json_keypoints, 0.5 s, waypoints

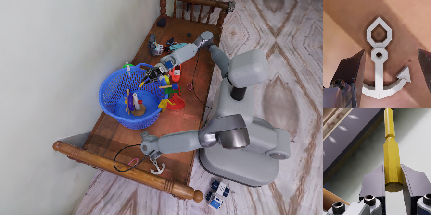R 524 113 462, 22 93 29, 65 -36 67, 13. L 382 392 154, 9 -14 -99, -67 -74 4, 43. Camera 241 638 1180, 16 -49 -86, -95 -31 0
{"right": {"points": [498.0, 1.4, 426.6, 513.4, 119.2, 450.6, 535.1, 107.1, 472.8]}, "left": {"points": [371.9, 408.3, 272.4, 361.3, 368.7, 155.4, 403.2, 415.3, 152.6]}}

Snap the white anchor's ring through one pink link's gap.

{"right": {"points": [498.3, 1.2, 426.6, 517.9, 116.6, 454.9, 531.0, 109.4, 468.2]}, "left": {"points": [360.9, 419.2, 167.2, 338.9, 395.6, 47.3, 382.2, 442.3, 47.1]}}
